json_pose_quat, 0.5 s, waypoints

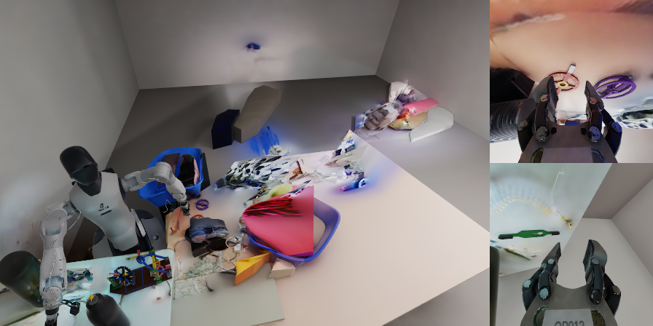R 594 -399 162, 33 -39 -86, 93 -2 36, 45. L 138 534 60, 9 14 -99, -85 53 0, 52. Camera 1532 217 1658, -66 42 -62, 53 85 0
{"right": {"position": [0.594, -0.399, 0.162], "rotation": [0.262, 0.715, 0.648, -0.010], "gripper": 0.045}, "left": {"position": [0.138, 0.534, 0.060], "rotation": [0.074, -0.482, 0.872, 0.038], "gripper": 0.052}}

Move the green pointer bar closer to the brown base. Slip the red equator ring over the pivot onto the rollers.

{"right": {"position": [0.560, -0.467, 0.117], "rotation": [0.260, 0.456, 0.848, -0.071], "gripper": 0.046}, "left": {"gripper": 0.053}}
